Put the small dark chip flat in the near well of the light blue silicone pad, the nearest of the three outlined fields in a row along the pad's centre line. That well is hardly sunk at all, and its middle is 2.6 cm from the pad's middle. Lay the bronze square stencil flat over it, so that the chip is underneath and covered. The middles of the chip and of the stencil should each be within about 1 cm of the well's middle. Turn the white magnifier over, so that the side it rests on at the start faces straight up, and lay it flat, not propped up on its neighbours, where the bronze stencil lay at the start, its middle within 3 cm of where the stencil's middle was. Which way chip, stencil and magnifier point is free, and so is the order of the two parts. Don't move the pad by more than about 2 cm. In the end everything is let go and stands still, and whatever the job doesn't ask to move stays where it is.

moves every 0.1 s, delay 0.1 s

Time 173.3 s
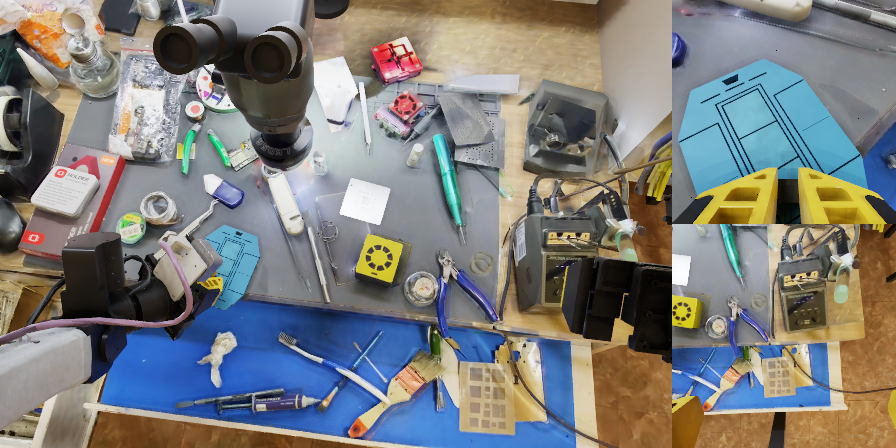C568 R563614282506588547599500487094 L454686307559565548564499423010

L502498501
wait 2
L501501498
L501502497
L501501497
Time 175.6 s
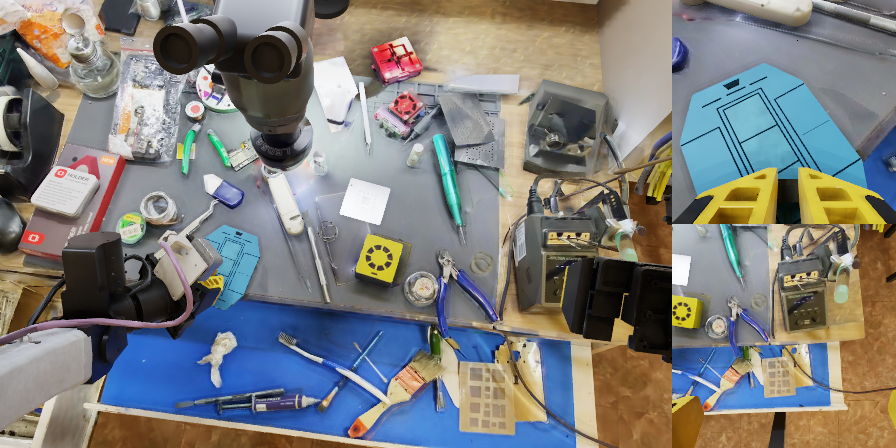C568 R563614282506588547599500487094 L454686307559565548564499423010

hold
L500500500500500500516
L500500500500500500516
L500500500500500500511
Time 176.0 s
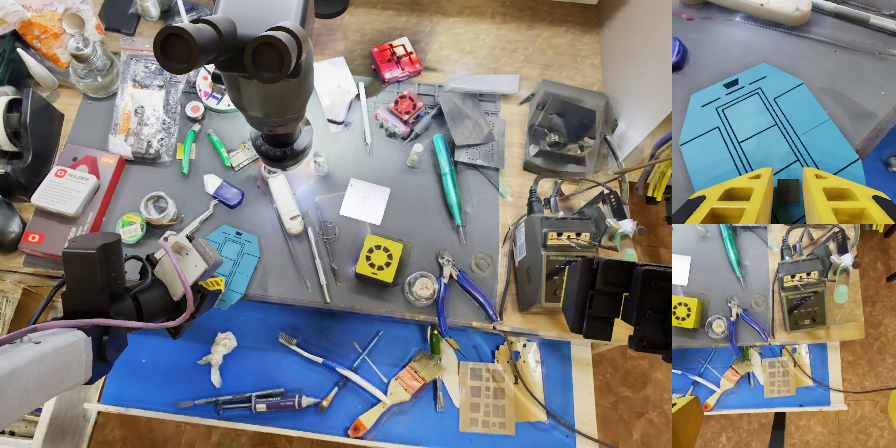C568 R563614282506588547599500487094 L454686307559565548564499423025

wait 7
L501493499
L503487498
L512476496499499501500
L520467496498497502500
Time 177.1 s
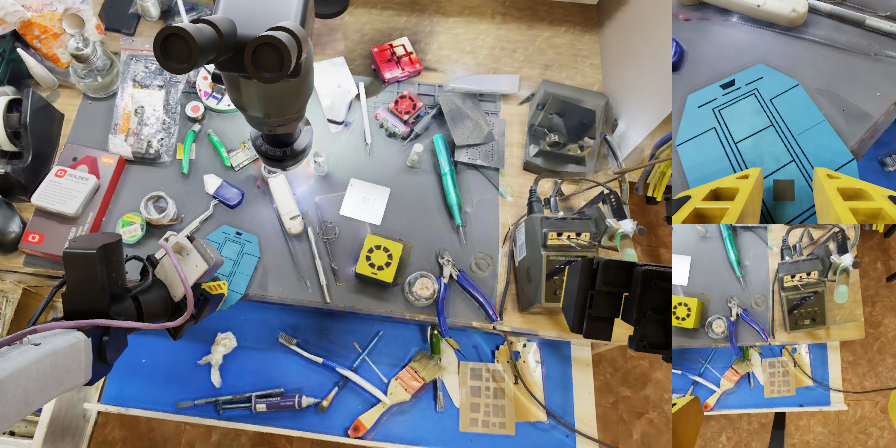C568 R563614282506588547599500487094 L456684306560565547564498423026

L530472499495493504517
L533482503492488507517
L533493504489484508509
L516498506491484507500
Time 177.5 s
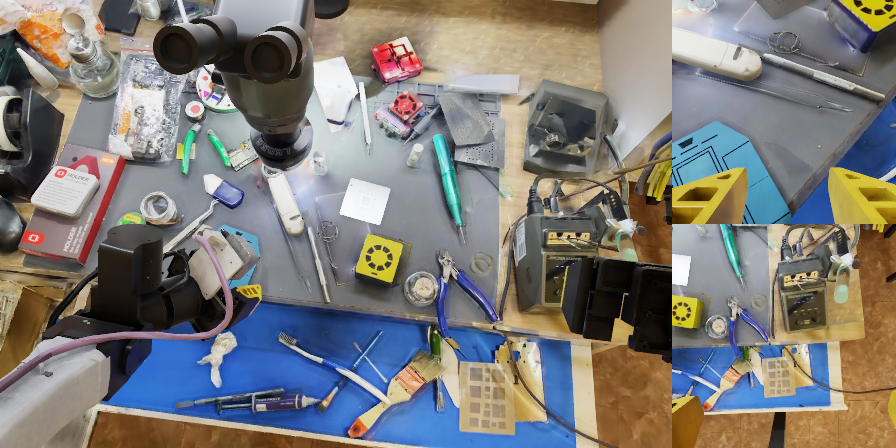C568 R563614282506588547599500487094 L471677303558569544563496422042

L515497509492483508513
L518498510492482509513
L531497509491483509507
L520497508494485507500
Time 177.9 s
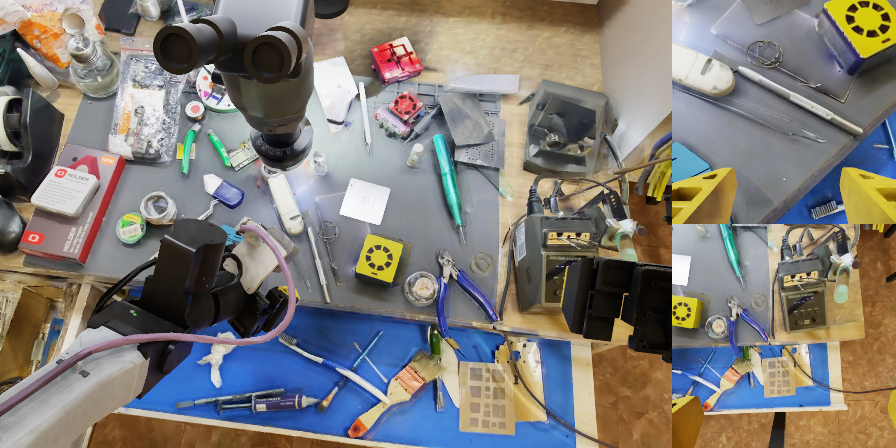C568 R563614282506588547599500487094 L482676303550576542570494429054

L516498510494483508513
L518499510493482509513
L529497511492482510508
L520496508494486508500
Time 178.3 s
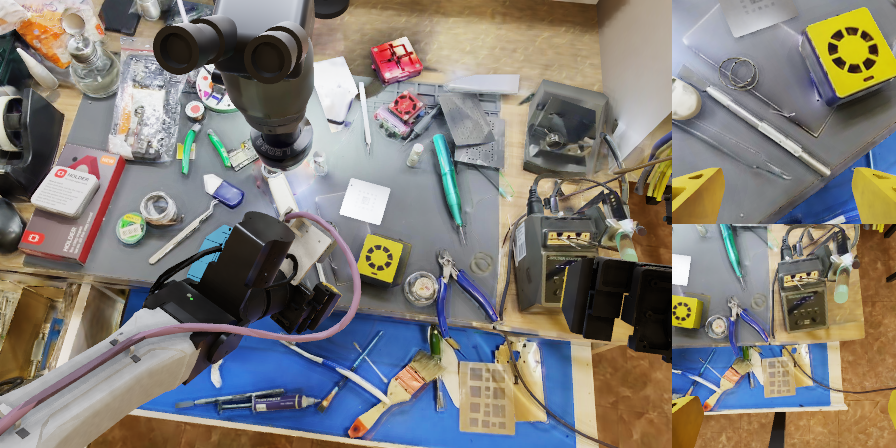C568 R563614282506588547599500487094 L493676305542581540577492437067

L514499515493484509511
L512502520491482511510
L515503523492484511505
L513504526492485511500
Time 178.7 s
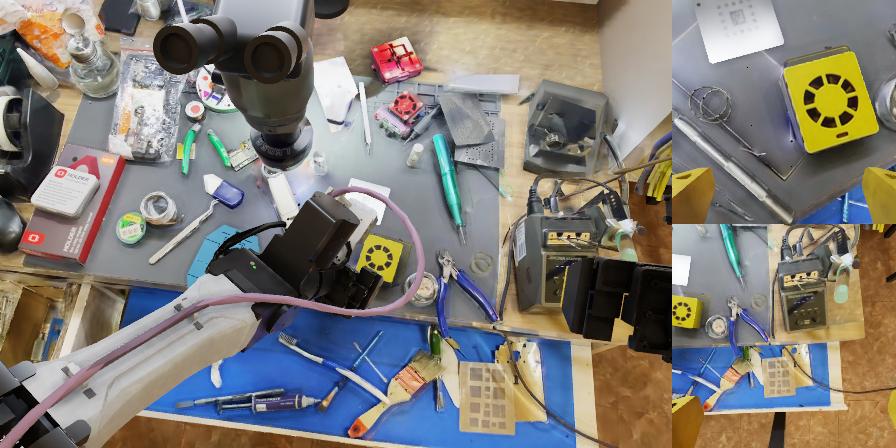C568 R563614282506588547599500487094 L502675310533587538584492447077

L506506530490484512500
L500506528492486512500
L494508529492487512505
L486509527492488512505
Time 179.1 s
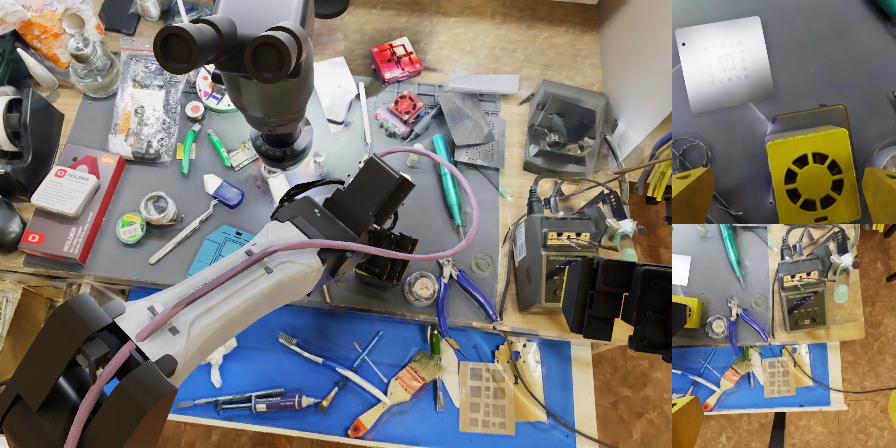C568 R563614282506588547599500487094 L509677318524591533589492456079

L486508531493488511500
L484506522495490510500
L484505516495492510500
L486503513496493509500
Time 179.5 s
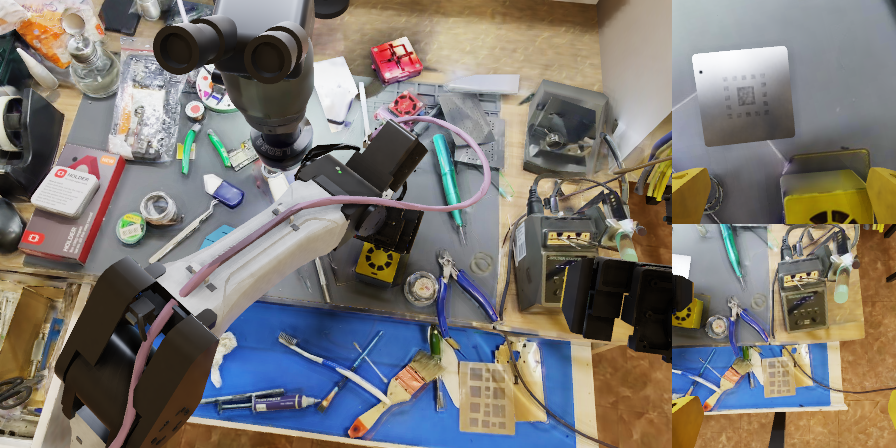C568 R563614282506588547599500487094 L510679326518594529593494463082

L488503517497493508500
L486504516497493508500
L484504514497494508500
L485503512498494508500
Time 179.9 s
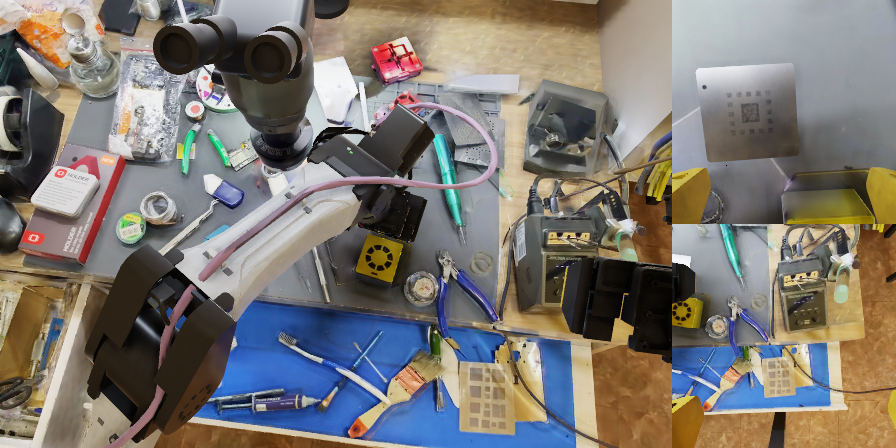C568 R563614282506588547599500487094 L511680330515596526594495467082

L485502511498495508500
L486502512498495508500
L486502512498495507500
L484502509499495507500
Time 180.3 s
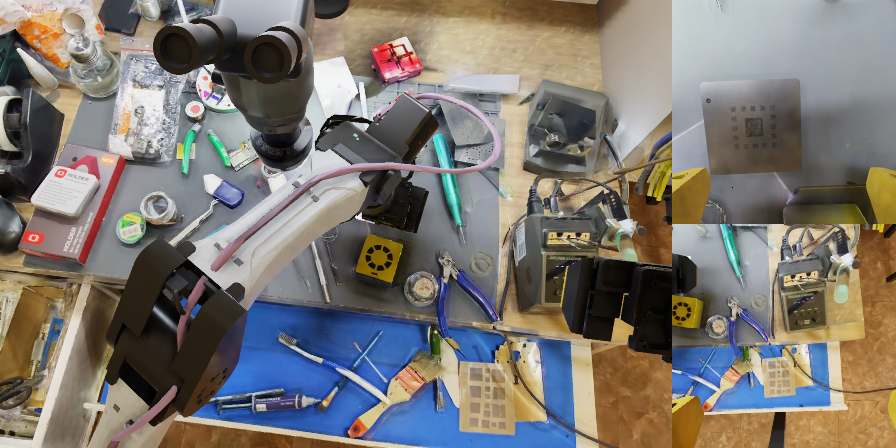C568 R563614282506588547599500487094 L512681333513596524595495469082

L483502505499496507500
L484501504500497506500
L486500505501497506500
L486500506501497505500
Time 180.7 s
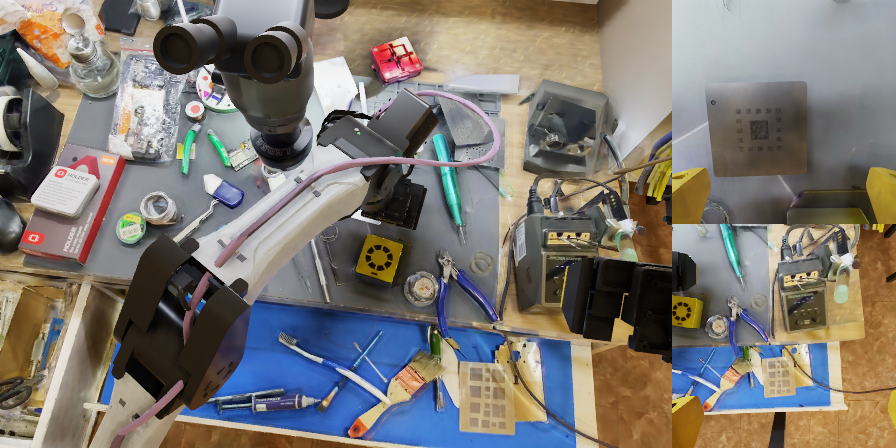C568 R563614282506588547599500487094 L511681333511597523595496470082

L486500506501497505500
L486500506501497505500
L486500506501497505500
L486500506501497505500
L488500505501498505500
L492500504501499504500
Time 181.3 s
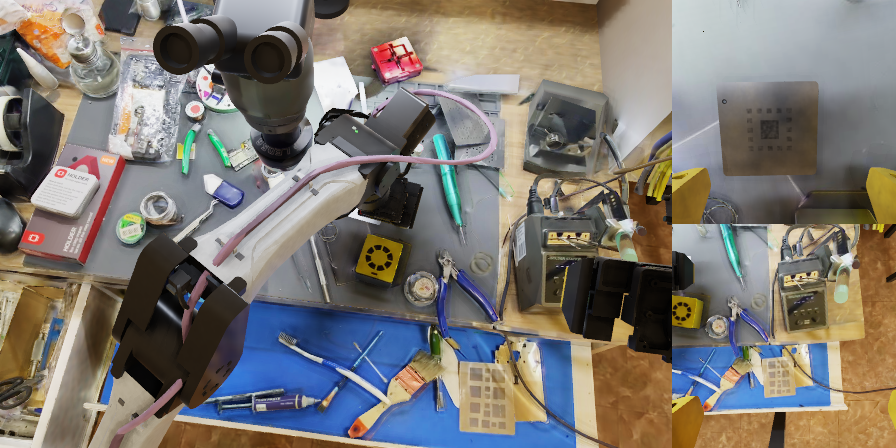C568 R563614282506588547599500487094 L508681334508597523596499471082

L497500502
hold
hold
hold
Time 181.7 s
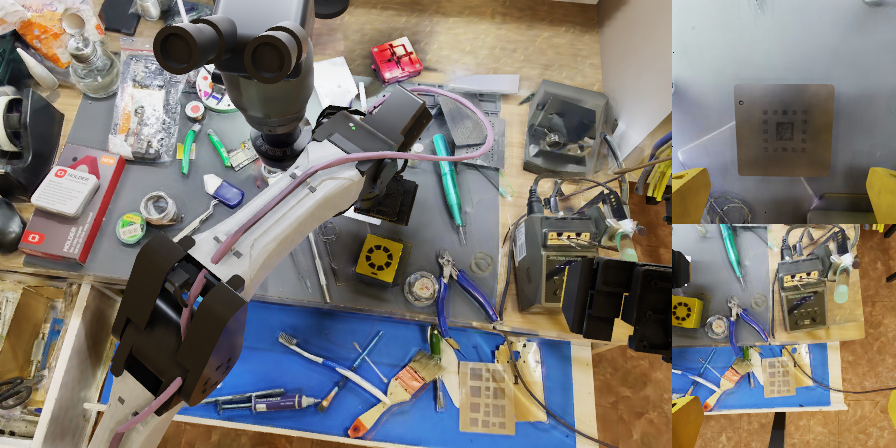C568 R563614282506588547599500487094 L507681334506597524596500472082

hold
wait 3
L501503500
L501507502
L501512504
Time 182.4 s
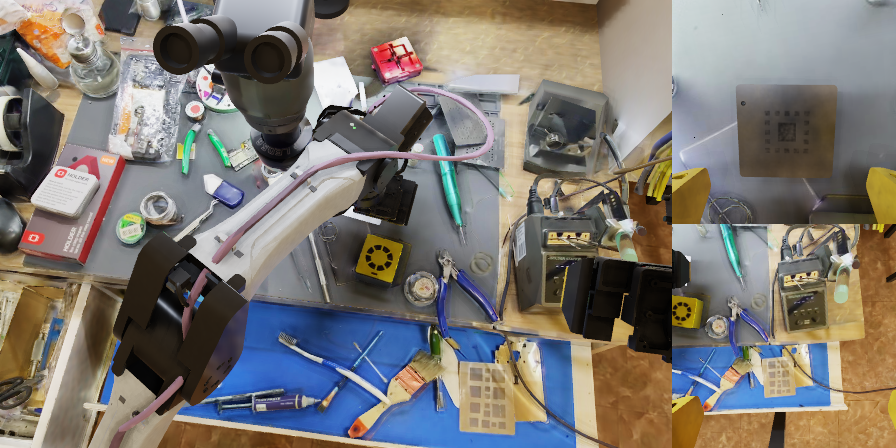C568 R563614282506588547599500487094 L507682335506597523596501472082

L501515506
L502515508
L501509508
L501507507
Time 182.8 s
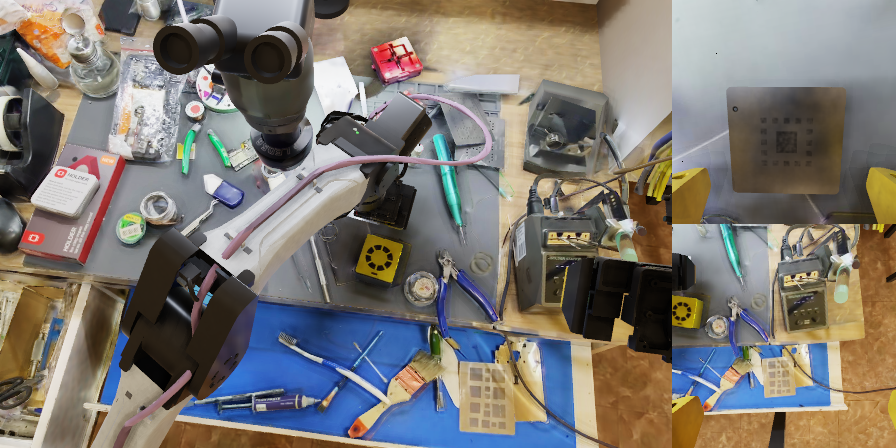C568 R563614282506588547599500487094 L507687335505597522596502472082

L501505507
L501506507502501498500
L500510505
L499512504
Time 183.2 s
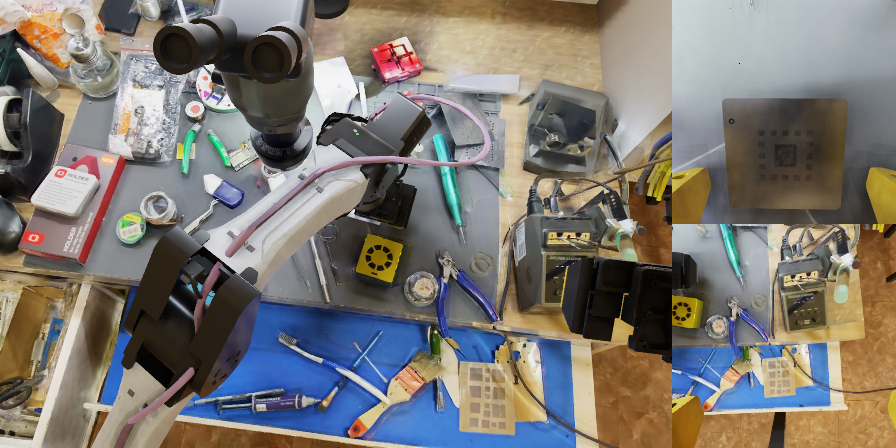C568 R563614282506588547599500487094 L508687337506597524596501471082

L498512501
L498511500
L498508500
L498506500
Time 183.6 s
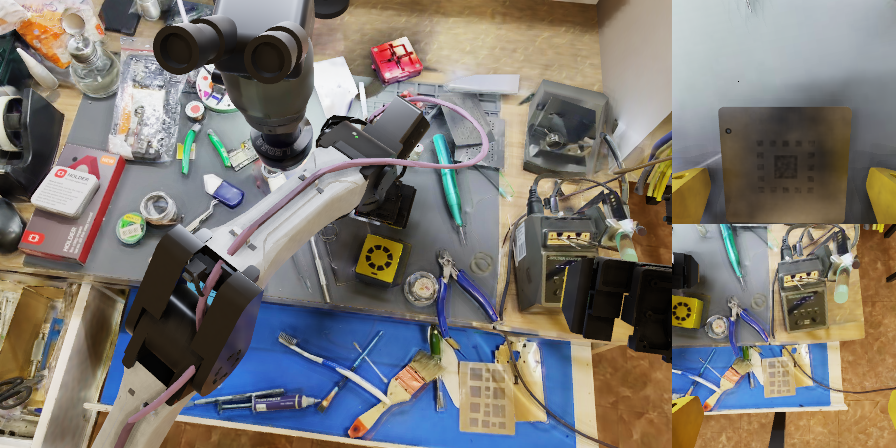C568 R563614282506588547599500487094 L508689337506597524596501471082

L498506500
L498506500
L497506500
L497506500
L497506500
L497506500
L497506499
L498505499
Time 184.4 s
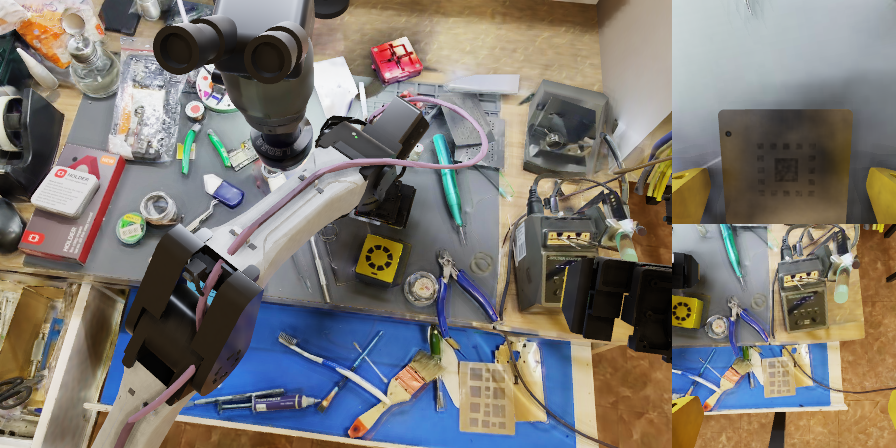C568 R563614282506588547599500487094 L508689337507597525596501471082

L498505498
L498505497
L497505497498500501476
L498505497498500501476
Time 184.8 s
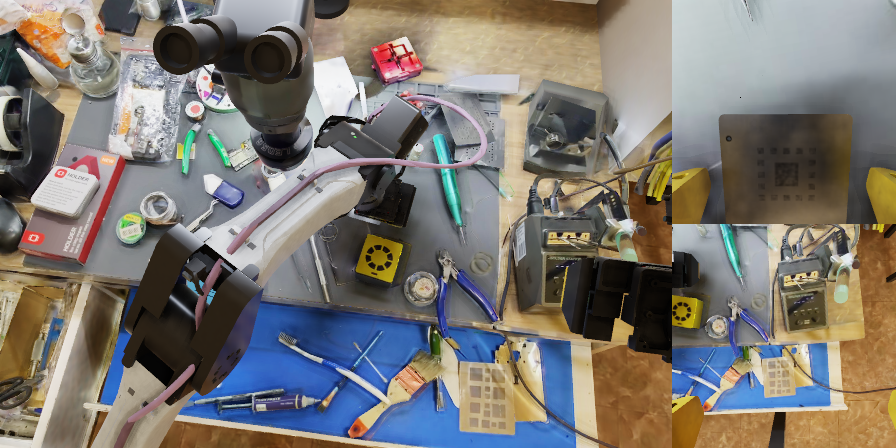C568 R563614282506588547599500487094 L508689338507597525596500471072

L497505497498500501486
L497505497498500501494
L497505497498500501494
L497505497498500501494
L497505496498500501504
L497505497
L497505497
L497505497
L497505497
L497505497
L497505497
L498505497
L498499496
L499493495
L499482491
L499471487
L495465474
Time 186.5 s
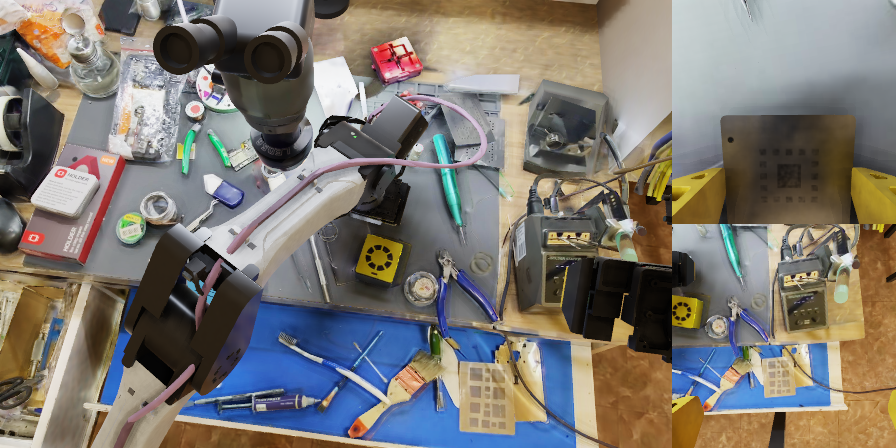C568 R563614282506588547599500487094 L508689337507597524596501471064

L493460463
L494457463
L499457465505501496500
L501463464506501495500
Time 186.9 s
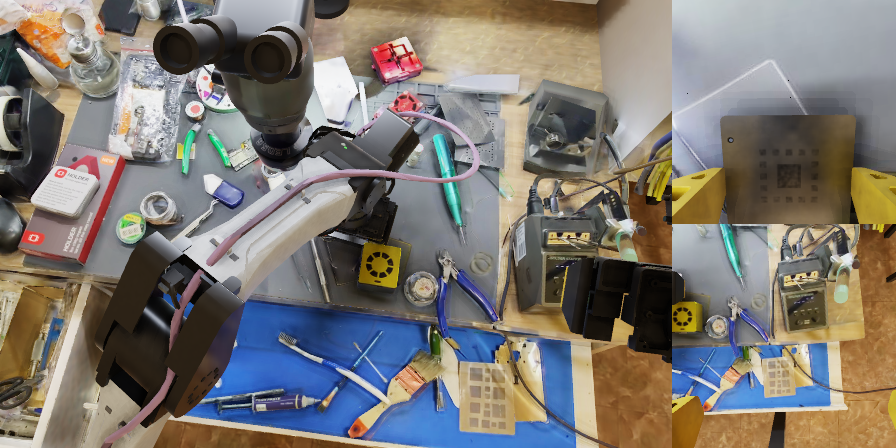C568 R563614282506588547599500487094 L502685326503598519596503471064

L499470461506501495500
L504472476506500494500
L501473480507499494500
L496473480508499493500
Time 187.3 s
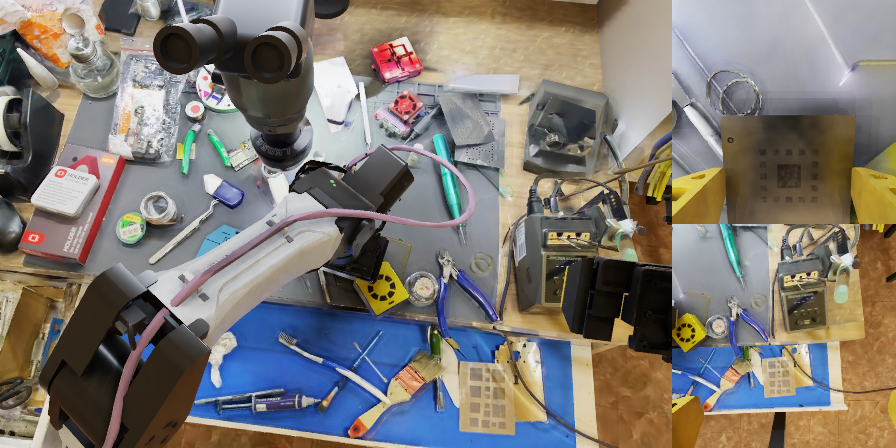C568 R563614282506588547599500487094 L498683313502598518595504469064

L488474471507499494500
L496472482507500494500
L492475488507500494500
L485478492507500494500
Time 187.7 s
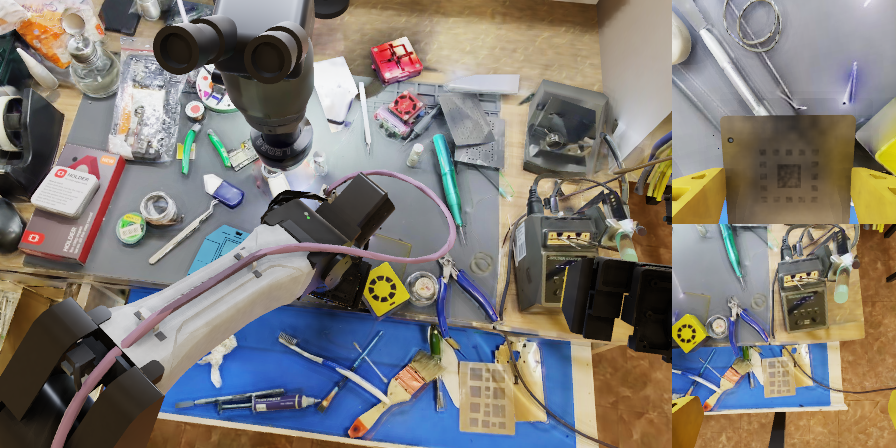C568 R563614282506588547599500487094 L492681305503598519595503469064

L473480486506500495500
L467478494506501494500
L466478502507501493500
L466481506507502493500
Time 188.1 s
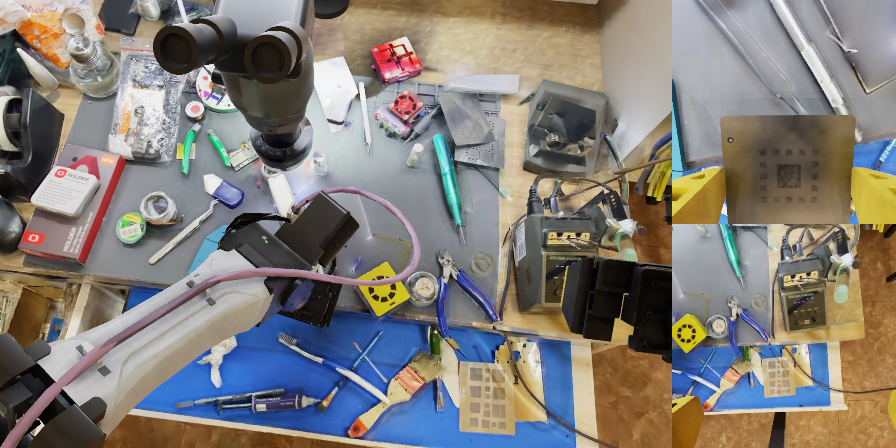C568 R563614282506588547599500487094 L478680299502598518596504471064

L482483506506503494500
L483484506506504495500
L480484507506504495500
L471485505506503495500
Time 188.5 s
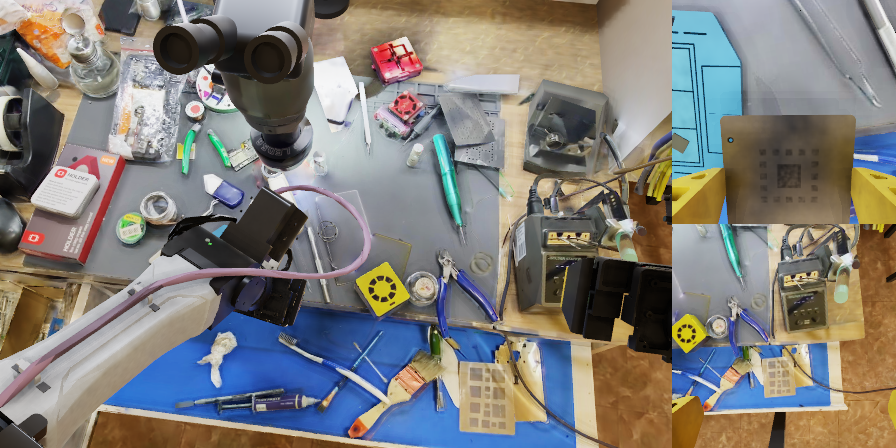C568 R563614282506588547599500487094 L468681299503598518596503471064

L478484506506503495500
L485484507506504495500
L490485507506505495500
L489486506506504495500
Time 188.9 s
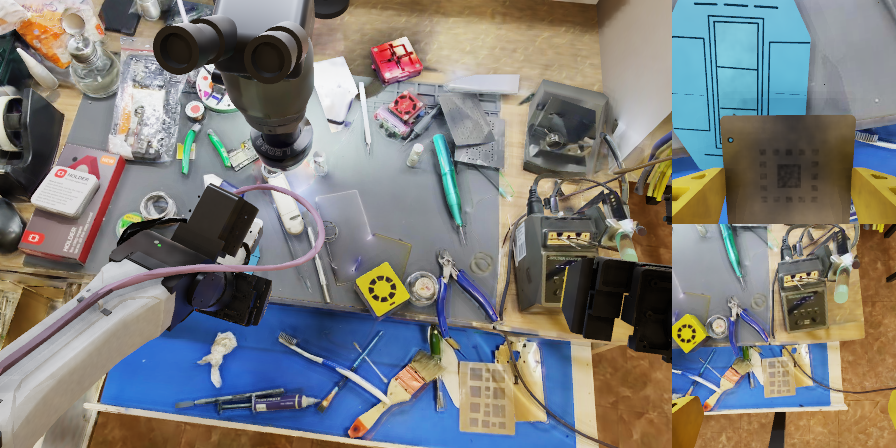C568 R563614282506588547599500487094 L458680299503598518596503471064

L491485506506503495500
L494484506506503495500
L497485507506503496500
L498485506506503496500
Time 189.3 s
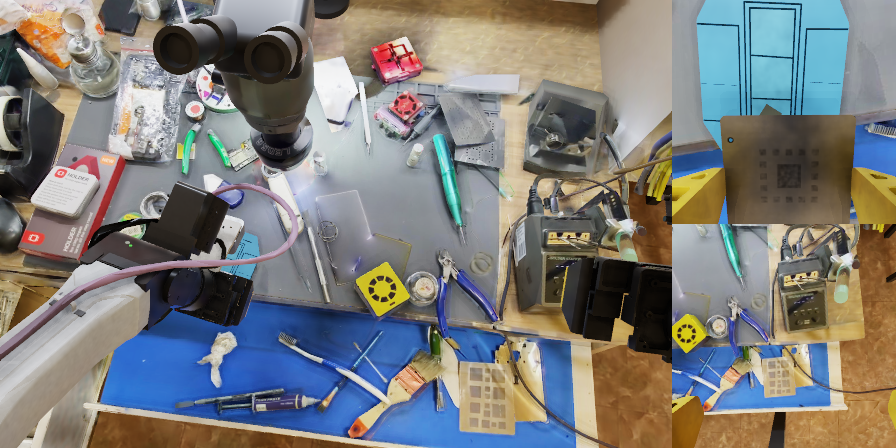C568 R563614282506588547599500487094 L453680299504598518595502470064

L499486505506503496500
L498486505506502496500
L498486506507502496500
L501485507507502496500
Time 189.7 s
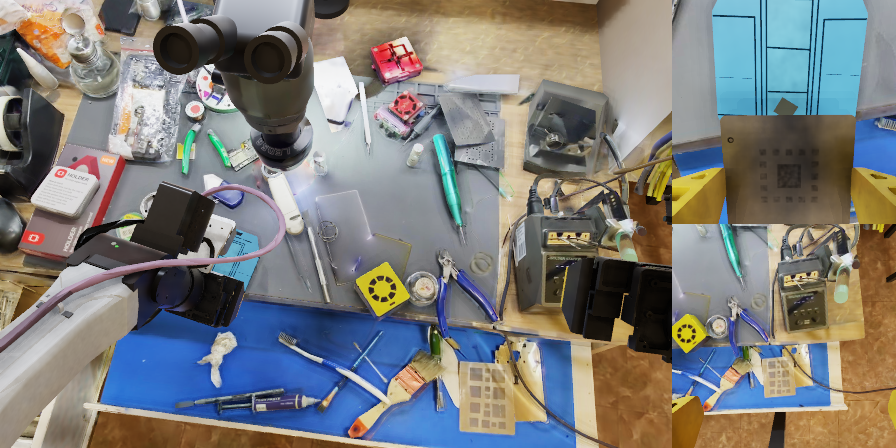C568 R563614282506588547599500487094 L450680299504598518595502469064

L504485507507502496500
L506485507506501496500
L507485507506501496500
L507485507506501496500
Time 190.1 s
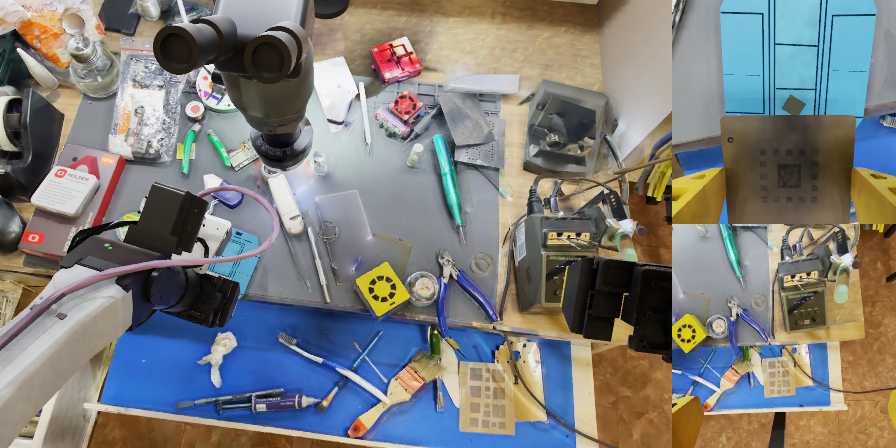C568 R563614282506588547599500487094 L450680299504598518595502468064

L506485507506501496500
L506485507506501496500
L506485507506501496500
L506485507506501496500
L507485507506501496500
L506487507506500497500
L505489506505500497500
L505490506505500497500
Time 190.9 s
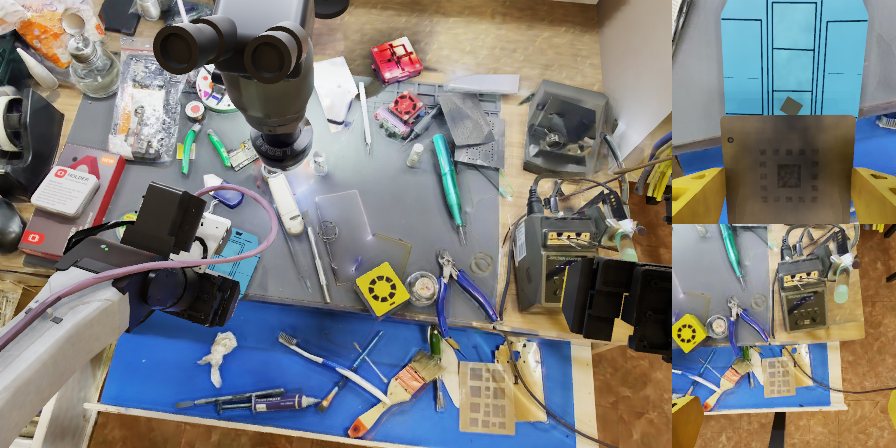C568 R563614282506588547599500487094 L450679299506598520595501468064

L505490506504500497500
L505490506504500497500
L505490505504500497500
L505490505504500498500
L504490506504500498500
L504490506504500498500
L504490506504500498500
L504490506504500498500
L504490505504500498500
L504490505504500498500
L504492505504500498500
L504494504503500498500
L504495504503500498500
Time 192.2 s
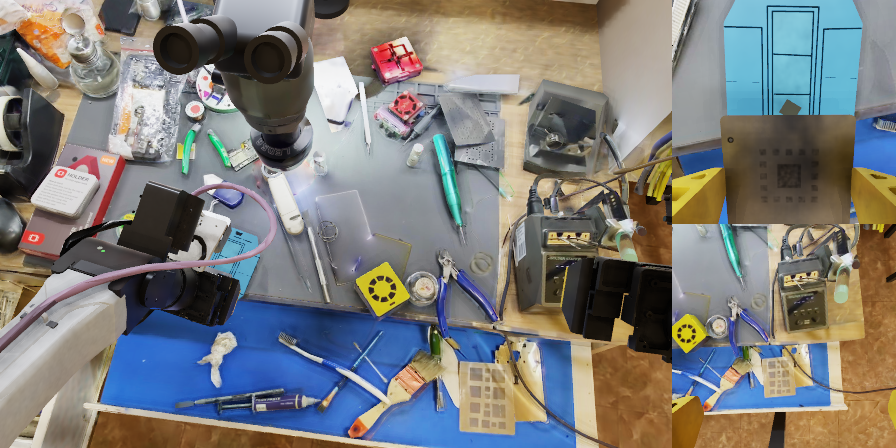C568 R563614282506588547599500487094 L450678299506597521595501468064

L504495504
L503495504
L503495503
L503496503
L504499505
L505503507
L506510510
L507515511
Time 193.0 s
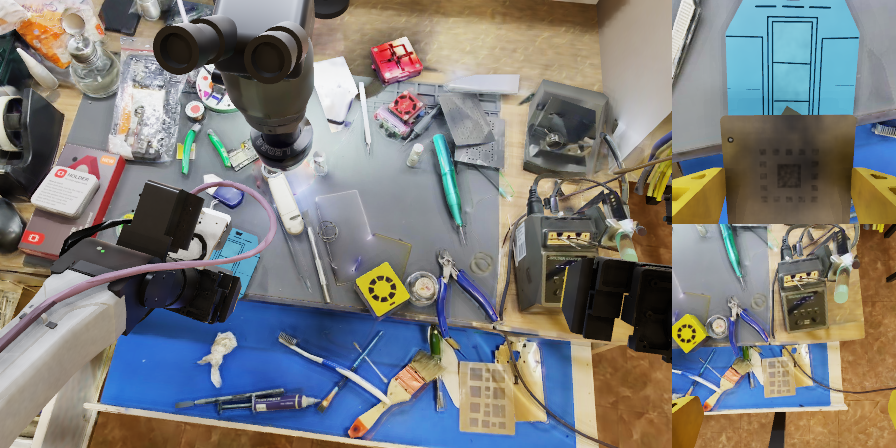C568 R563614282506588547599500487094 L451678301507597524595501468064

L506518510
L506517508
L506514507
L505514505
